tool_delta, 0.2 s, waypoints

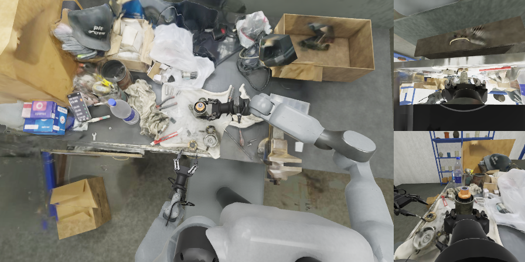R 11 981 267, -87 49 4, 5 0 100, 63. L -34 1012 63, 26 32 91, -96 0 27, 75. Camera 1065, 0 99 17, 100 0 0

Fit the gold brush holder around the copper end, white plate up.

R500500500500500500493 L510500499500500500501
